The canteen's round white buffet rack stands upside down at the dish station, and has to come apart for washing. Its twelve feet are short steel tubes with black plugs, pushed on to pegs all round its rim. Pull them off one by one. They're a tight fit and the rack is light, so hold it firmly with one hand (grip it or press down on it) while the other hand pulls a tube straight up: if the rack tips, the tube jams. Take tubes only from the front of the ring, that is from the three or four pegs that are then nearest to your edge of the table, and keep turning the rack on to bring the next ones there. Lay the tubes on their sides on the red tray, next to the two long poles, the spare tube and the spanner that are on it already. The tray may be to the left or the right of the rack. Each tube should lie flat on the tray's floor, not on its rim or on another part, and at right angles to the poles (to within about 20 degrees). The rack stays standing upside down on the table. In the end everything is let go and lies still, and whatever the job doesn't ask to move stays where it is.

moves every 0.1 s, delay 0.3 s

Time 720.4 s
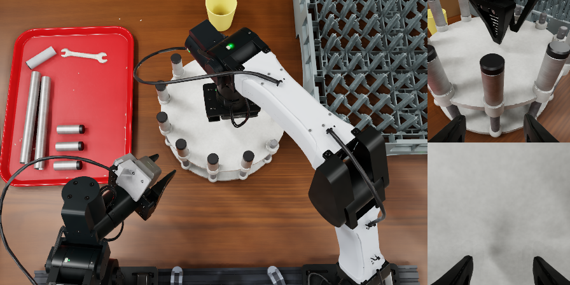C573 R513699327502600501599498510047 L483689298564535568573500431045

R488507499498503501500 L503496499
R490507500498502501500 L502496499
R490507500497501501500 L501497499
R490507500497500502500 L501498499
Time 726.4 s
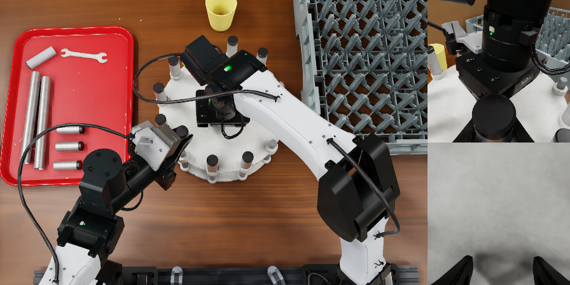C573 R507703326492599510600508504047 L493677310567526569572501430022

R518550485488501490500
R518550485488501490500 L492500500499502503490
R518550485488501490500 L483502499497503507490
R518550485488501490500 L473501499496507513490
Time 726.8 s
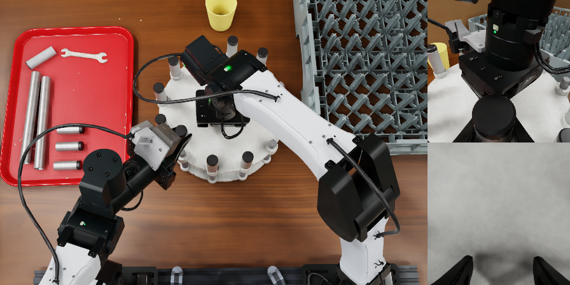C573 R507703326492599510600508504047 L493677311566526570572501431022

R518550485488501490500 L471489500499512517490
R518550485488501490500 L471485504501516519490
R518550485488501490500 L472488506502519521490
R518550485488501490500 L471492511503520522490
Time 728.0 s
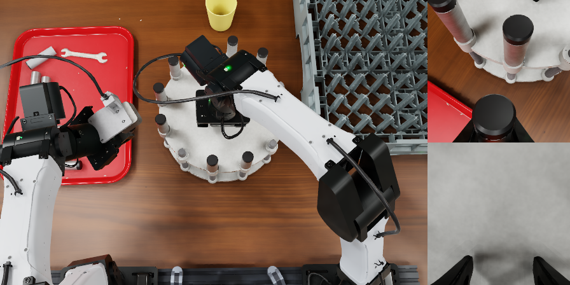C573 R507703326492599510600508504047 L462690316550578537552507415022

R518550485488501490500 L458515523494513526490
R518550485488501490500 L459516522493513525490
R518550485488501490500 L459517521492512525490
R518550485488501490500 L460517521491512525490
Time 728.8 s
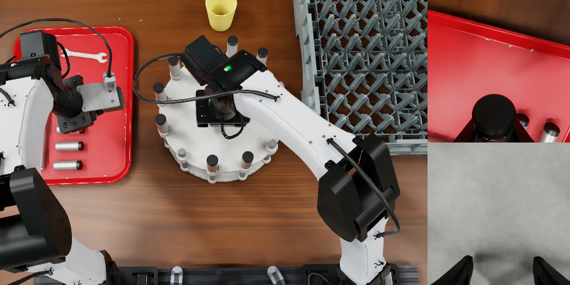C573 R507703326492599510600508504047 L437704330508599512525510404022

R518550485488501490500 L466522517489512525490
R518550485488501490500 L475514512492509518490
R518550485488501490500 L479513512494508514490
R518550485488501490500 L482511514497506511490
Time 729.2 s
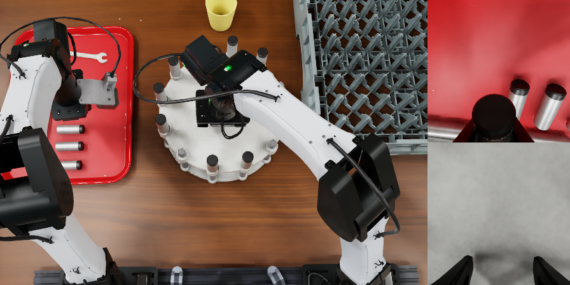C573 R507703326492599510600508504047 L428712335488599502514504401022

R518550485488501490500 L484514514497506509490
R518550485488501490500 L489515509497505506490
R518550485488501490500 L494513507499504504490
R518550485488501490500 L496511506499503502490
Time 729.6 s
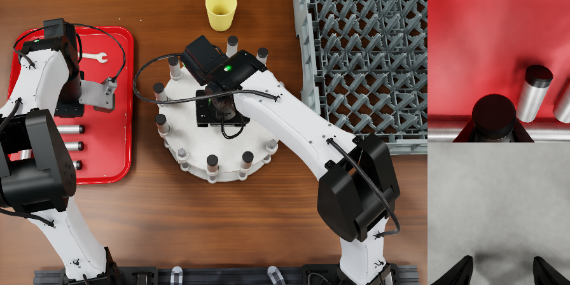C573 R507703326492599510600508504047 L421719337473596496508498400022

R518550485488501490500 L499511502498502501490
R518550485488501490500 L500514499497502500490
R518550485488501490500 L500514499497502500490
R518550485488501490500 L501515497497502500490
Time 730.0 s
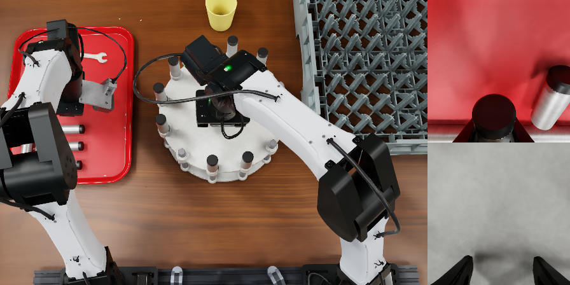C573 R507703326492599510600508504047 L420721339470595497507499400022

R518550485488501490500 L501516496496502500490
R518550485488501490500 L501513495496502500490
R518550485488501490500 L501510496496502500490
R518550485488501490500 L501507497497502500490
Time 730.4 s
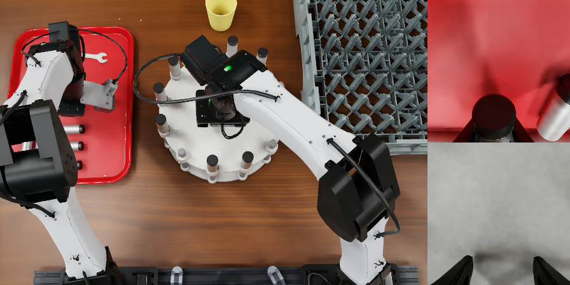C573 R507703326492599510600508504047 L420724340470595498507500400022

R518550485488501490500 L501507497497502500490
R518550485488501490500 L501507497497502500490
R518550485488501490500 L501507497497502500490
R518550485488501490500 L501506497497502500490
R518550485488501490500 L501504498
R518550485488501490500
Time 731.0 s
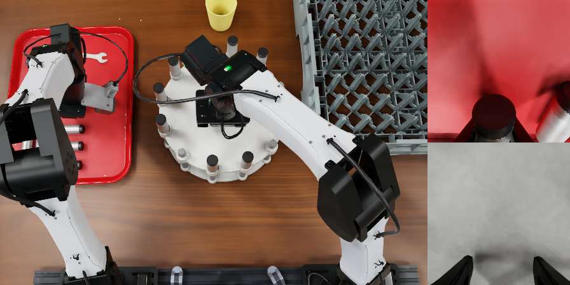C573 R507703326492599510600508504047 L420725340470595497506499400022

R518550485488501490500
R518550485488501490500
R518550485488501490500
R518550485488501490500
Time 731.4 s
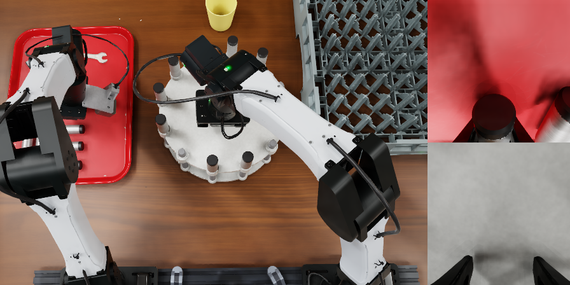C573 R507703326492599510600508504047 L420726339469595496505497400022

R518550485488501490500 L500500499500500500515
R518550485488501490500 L500499500500500500515
R518550485488501490500 L499483504505500500510
R518550485488501490500 L498466509510500501500
R518550485488501490500 L506455505511499498500
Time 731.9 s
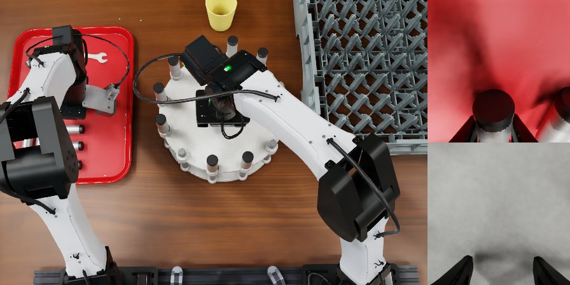C573 R507703326492599510600508504047 L420726339469595496505497400035

R518550485488501490500 L513446500511498495500
R518550485488501490500 L523448493511495488500
R518550485488501490500 L530456489512493482500
R518550485488501490500 L536464485513491478500
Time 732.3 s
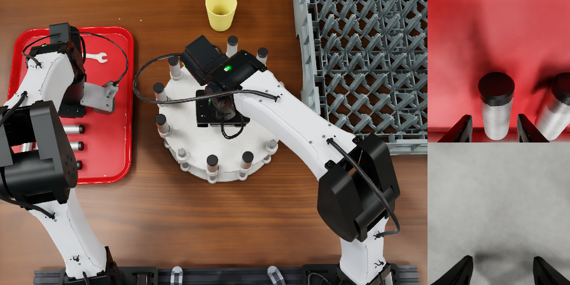C573 R507703326492599510600508504047 L420721339469595499504500400035

R518550485488501490500 L539468483513491476500
R518550485488501490500 L541471481512490474500
R518550485488501490500 L542472480512490473500
R518550485488501490500 L543473479511490473500
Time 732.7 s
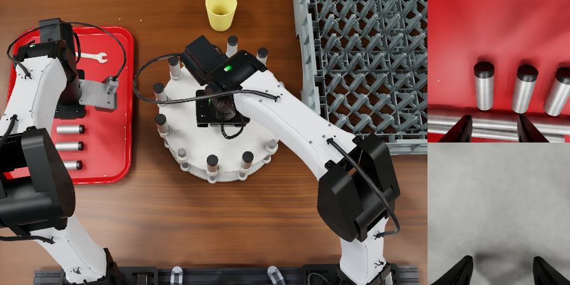C573 R507703326492599510600508504047 L429709334484598507510508401035

R518550485488501490500 L544473479511490473500
R518550485488501490500 L543473480511490473500
R518550485488501490500 L544473479511490472500
R518550485488501490500 L544473481512490472505
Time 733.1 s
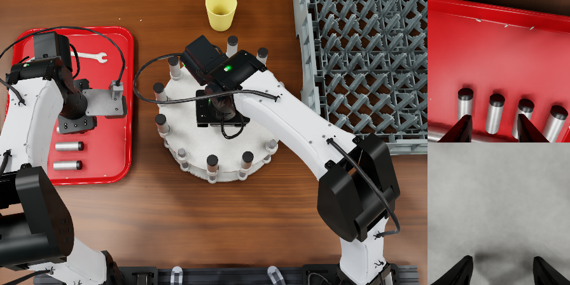C573 R507703326492599510600508504047 L440704326505599514520512403035

R518550485488501490500 L544472482512490472505
R518550485488501490500 L544473481511490472500
R518550485488501490500 L544473481510491471500
R518550485488501490500 L545473480510491471500
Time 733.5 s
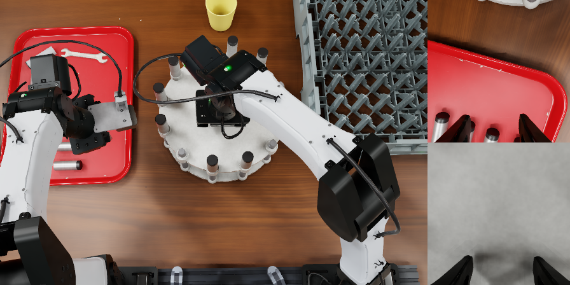C573 R507703326492599510600508504047 L452699317525594523531515406040

R518550485488501490500 L545473479510492471500
R518550485488501490500 L546473478509492471500
R518550485488501490500 L545473477508492471500
R518550485488501490500 L545474477506492470500
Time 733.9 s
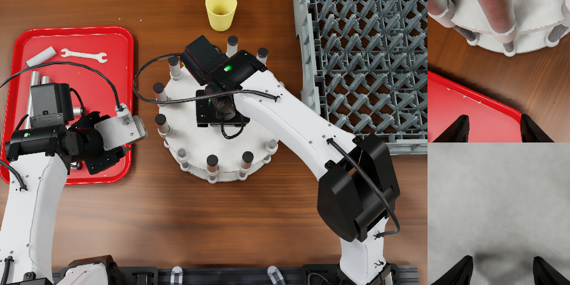C573 R507703326492599510600508504047 L462695311541585534542516411040

R518550485488501490500 L544476476505492470500
R518550485488501490500 L544479476503492470500
R518550485488501490500 L543482475502492470500
R518550485488501490500 L542486477500492470505
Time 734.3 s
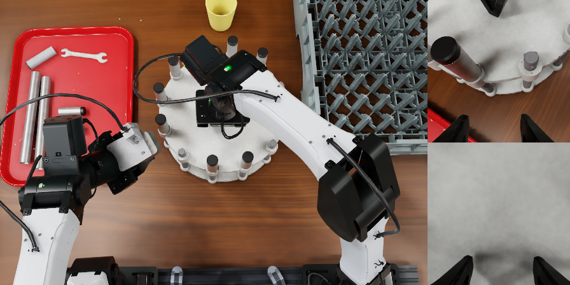C573 R507703326492599510600508504047 L476689304558565549552517416040

R518550485488501490500 L540490480498490471505
R518550485488501490500 L536498488495489477500
R518550485488501490500 L529505496494488482500
R518550485488501490500 L516506503494488488500
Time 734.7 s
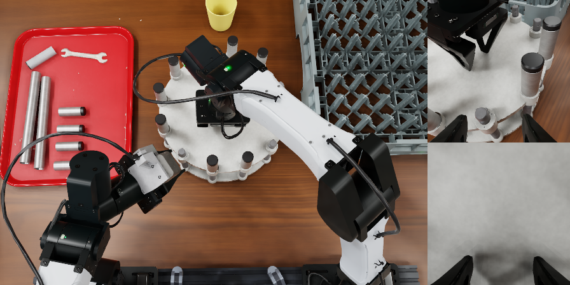C573 R507703326492599510600508504047 L490684297571544556556513418043

R518550485488501490500 L507510510494489493500
R518550485488501490500 L504510514496491496500
R518550485488501490500 L505510513497494498500
R518550485488501490500 L505509509498496498500
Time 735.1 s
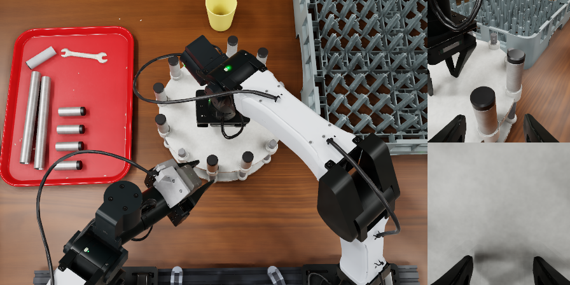C573 R507703326492599510600508504047 L502685294575532557560502420044

R518550485488501490500 L504504507500497498500
R518550485488501490500 L503501505500498497500
R518550485488501490500 L503500505500499497500
R518550485488501490500 L504500504
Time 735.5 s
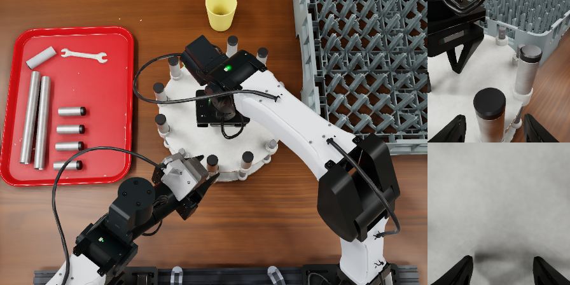C573 R507703326492599510600508504047 L504689298572534560564500423044

R518550485488501490500 L504500504
R518550485488501490500 L504501504
R518550485488501490500 L503499503
R518550485488501490500 L502497501
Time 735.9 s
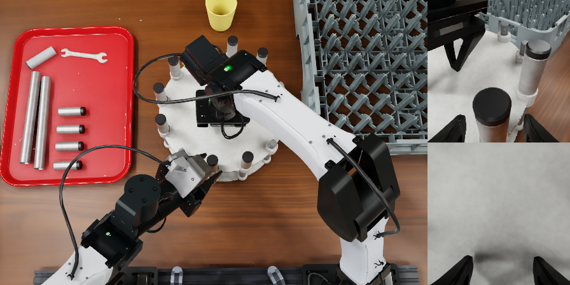C573 R507703326492599510600508504047 L506692299572535560564499423044

R518550485488501490500 L501494500
R518550485488501490500 L500493500501499497500
R518550485488501490500 L500493500501499497500
R518550485488501490500 L500493500501499497500
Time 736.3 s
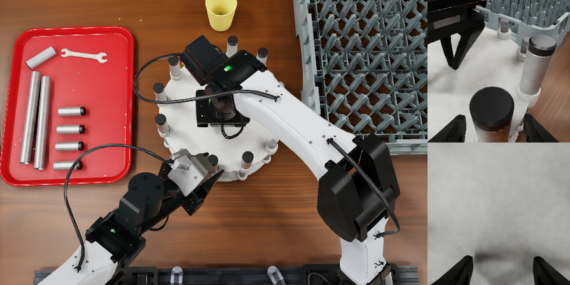C573 R507703326492599510600508504047 L506694300572535560564499423044

R518550485488501490500 L500493500
R518550485488501490500 L500494501
R518550485488501490500 L500497500
R518550485488501490500
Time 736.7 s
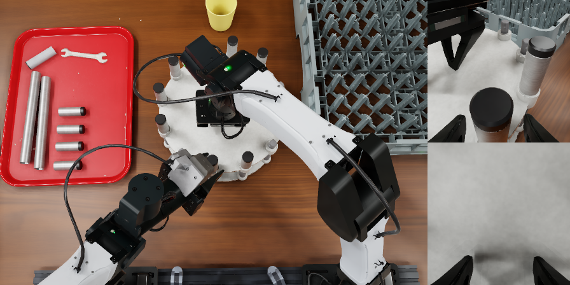C573 R507703326492599510600508504047 L506693300572534561565498424044

R518550485488501490500
R518550485488501490500
R518550485488501490500 L500498501500500500475
R518550485488501490500 L499496501500500500475
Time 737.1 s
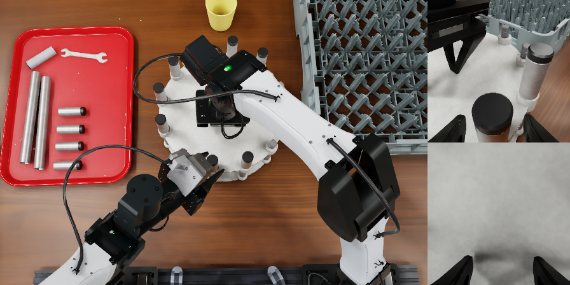C573 R507703326492599510600508504047 L506692300572533561565498424044

R518550485488501490500 L500496501500500500478
R518550485488501490500 L500496501500500500487
R518550485488501490500 L501490502502500499488
R518550485488501490500 L502484504504500498489
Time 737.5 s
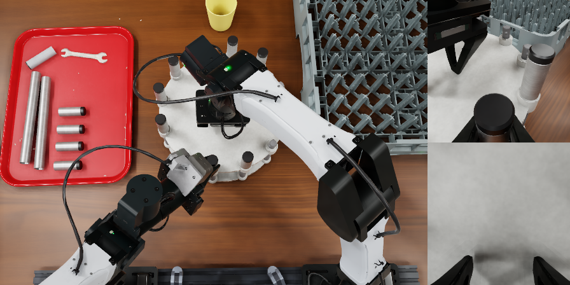C573 R507703326492599510600508504047 L506692300572533561565498424022

R518550485488501490500 L503477505505501496490
R519550485488501490500 L505469506507501495490
R518550485488501490500 L505462506508501495490
R518550485488501490500 L505454506508501495490
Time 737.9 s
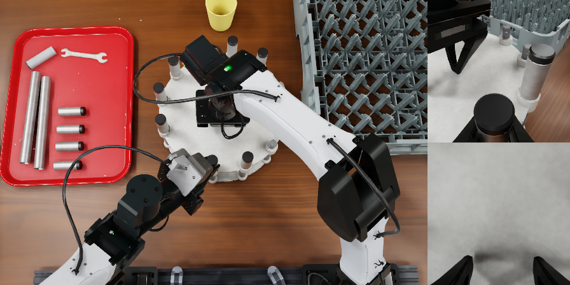C573 R507703326491599510600508504047 L506692300572533561566498424022

R519550485488500490500 L505449506508501494490
R519551486488500489500 L506445506509501493490
R520551486489500489500 L507445506510502492490
R521551487489500488500 L508445507511502491490
R522551488489500488500 L510446507512503490490
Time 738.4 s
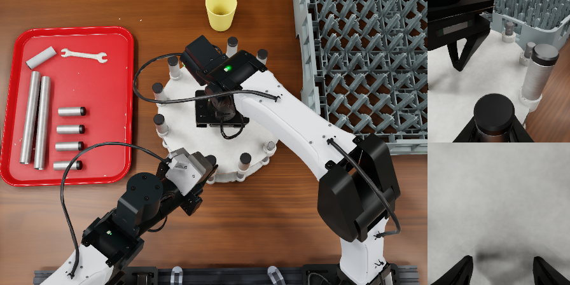C573 R506703325490599509599510503047 L505692300569538561567498426022

R522551488489500488500 L510446507512503490490
R522551487489500488500 L510446507512503490490
R521551487489500488500 L510446507512503490490
R521551487489500488500 L510449507511503491490
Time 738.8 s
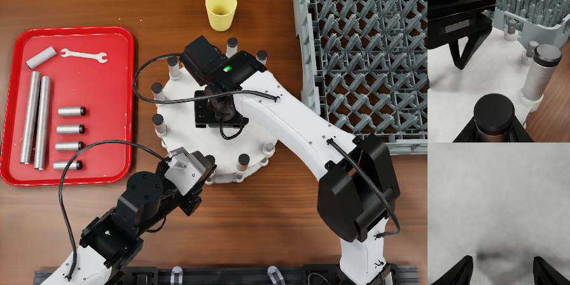C573 R506703325489599509599510503047 L504692300569539561567498426022

R521551487489500488500 L506473504506502496490
R521551486489500489500 L501515499496501504490
R521551486489500489500 L499521499495500505490
R521551486488500489500 L499519499495500504490
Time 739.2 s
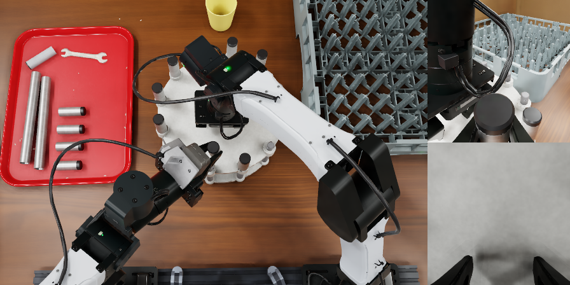C573 R506703325490599509599510503047 L507673302574520564565501424022

R521551486488500489500 L499513499497500503490
R520551486488500489500 L498511499
R520551486489500489500 L498508499
R520551486489500489500 L499505500
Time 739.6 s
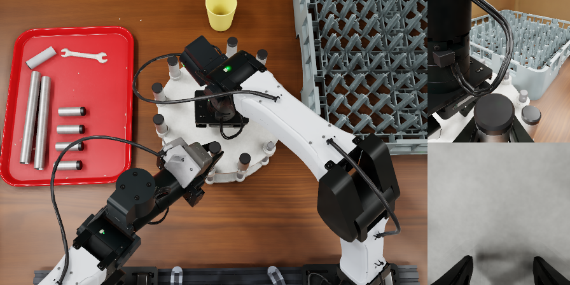C573 R506703325490599509599510503047 L508675302574523563565500424022

R520551486488500489500 L500502500
R521551486488500489500
R520551486488500489500
R520551486488499489500
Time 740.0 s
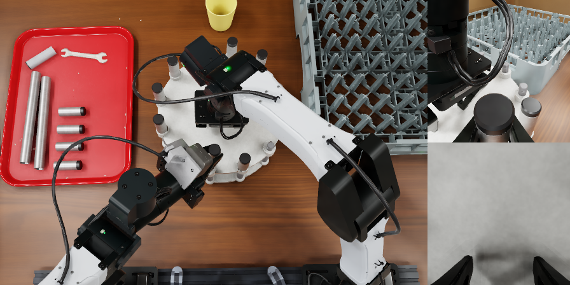C573 R506703325490599509599510503047 L507677301574526563565499424022

R520550486489499489500 L485502501499501503490
R520551486489499489500 L471504502498502505490
R520551485488499489500 L463499504498504509490
R520551485488500489500 L465492504499509512490
R520551486488500489500 L469485507501513514490
R520551486488500489500 L471478511504516514490
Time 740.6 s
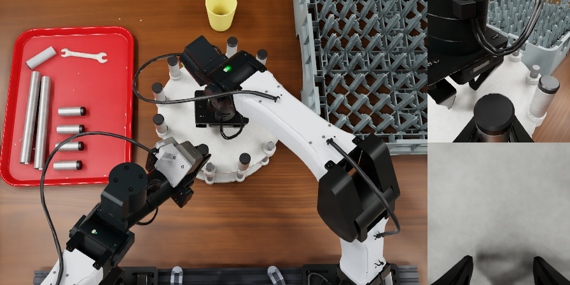C573 R506703325490599509599510503047 L497684303569538562568498426022

R520551486489500489500 L472485512504517516490
R520551486489499489500 L471490514505517517490
R520551486488500489500 L470494517506516518490
R520551486488500489500 L469496521506516519490
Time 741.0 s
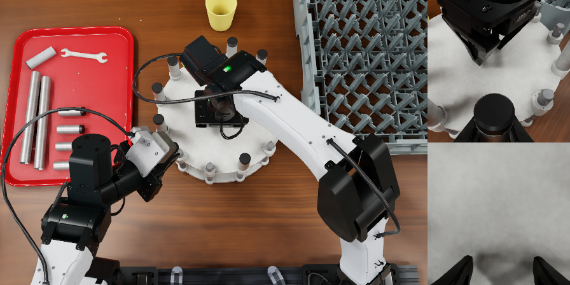C573 R506703325490599509599510503047 L485686304565555552564498423022

R520551486488500489500 L468499524505515520490
R520551486489500489500 L466503528504514521490
R520551486489500489500 L464506530503512522490
R520551486488500489500 L463509532501511523490
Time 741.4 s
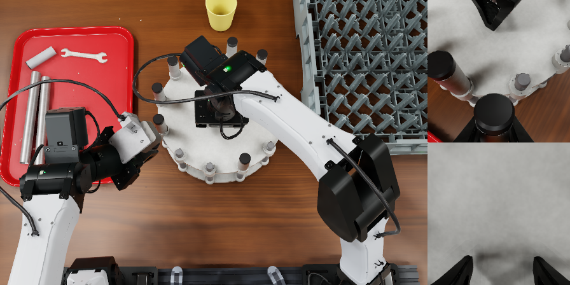C573 R506703325490599509599510503047 L475690307560570538553501415022

R520551486488500489500 L462511532500510524490
R520551486489500489500 L461512533499509524490
R520551486489500489500 L460513532498508524490
R520551486488500489500 L460513531497508524490
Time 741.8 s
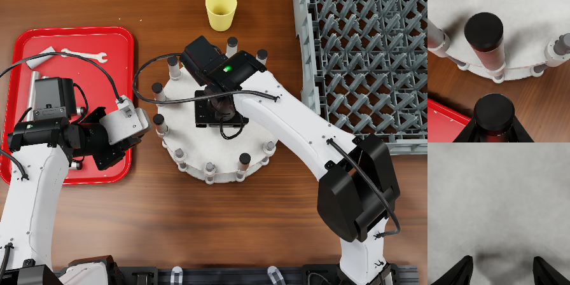C573 R506703325490599509599510503047 L465694314550582528541506409022

R521551486488500489500 L459514530496508524490
R520551486488500489500 L458514531495507524490
R520551486489500489500 L458514531495507525490
R520551486489499489500 L458514530495507525490
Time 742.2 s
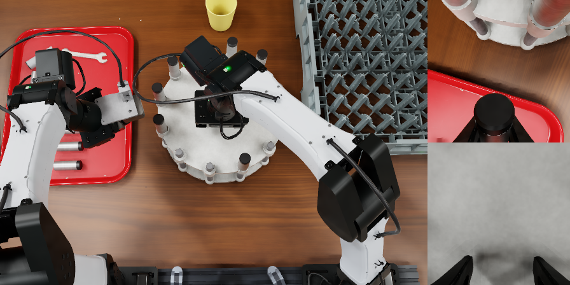C573 R506703325490599509599510503047 L455700323534592519530508405022

R520551486488500489500 L458514529495507525490
R520551486488500489500 L459514529494507525490
R520551486489500489500 L459514529493507525490
R520551486489500489500 L459513530493507525490
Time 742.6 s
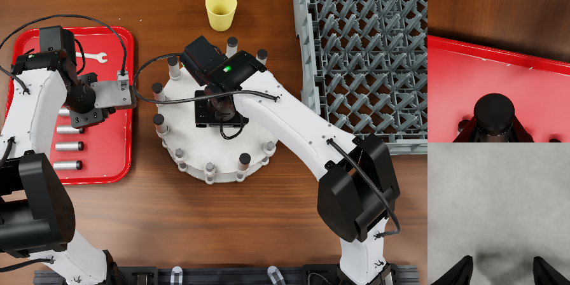C573 R506703325490599509599510503047 L443707333511599509520507402022

R520551486488500489500 L460513530494508525490
R521551486488500489500 L461513529494508525490
R520551486488500489500 L472507520495506519490
R520551486488499489500 L474507518496505515490
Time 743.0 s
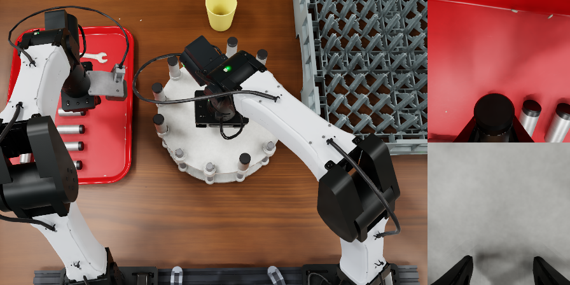C573 R506703325490599509599510503047 L431714342490599501512502401022

R520551485488499489500 L477506518498504512490
R520551486489499489500 L477507519499503510490
R520551485489499489500 L482506514499502508490
R520551485488500489500 L487507510500501506504
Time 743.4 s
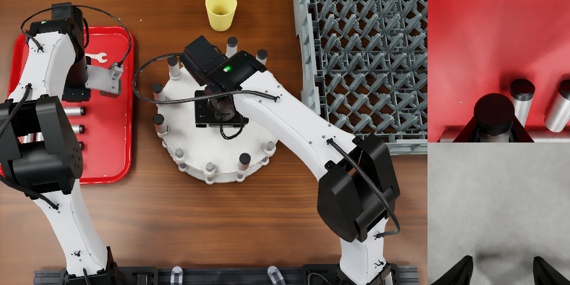C573 R506703325490599509599510503047 L425718346477597497507498400022

R520551486488500489500 L489507507501500505500
R520551486488500489500 L491509506501499504490
R520551486488500489500 L491511504500499503490
R520551486489500489500 L492513501499499503490
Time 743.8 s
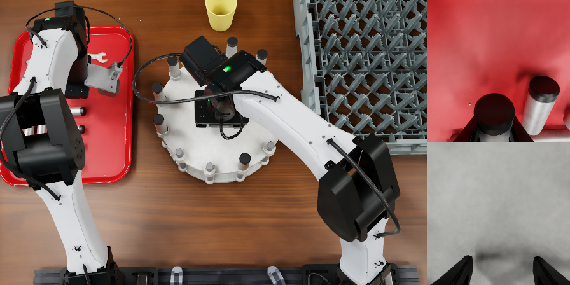C573 R506703325490599509599510503047 L423721349473596495503496400022

R520551486489500489500 L493513500499499503504
R520551486488500489500 L493513499499499503500
R521551486488500489500 L493513498499499503490
R520551486488500489500 L493511498499499503490
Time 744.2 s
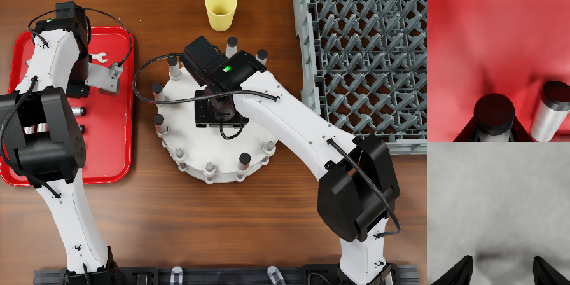C573 R506703325490599509599510503047 L422723351472596497503497400022

R520551485488499489500 L493508498498499503490
R520551485488499489500 L493506499498499503504
R520551486489500489500 L493506499499499503500
R520551486489500489500 L493505500499499503490
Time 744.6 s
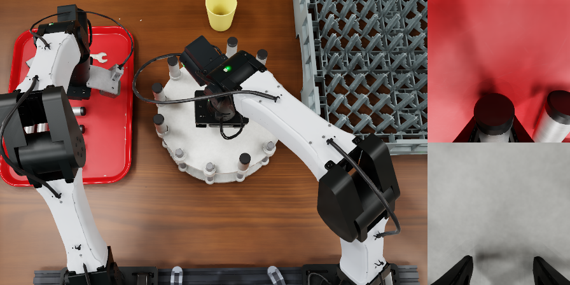C573 R506703325490599509599510503047 L422725351472596497503498400022

R520551485488500489500 L493504500
R520551486488500489500 L494504499
R520551486488500489500 L495501500500499501504
R520551486488500489500 L497500501
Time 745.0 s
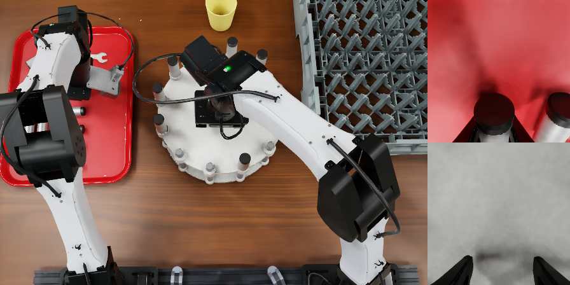C573 R506703325490599509599510503047 L422726350471596496503497400022

R520551486489500489500 L499500501501499500490
R520551486489500489500
R520551486488500489500
R521551486488500489500 L501500500500500500504
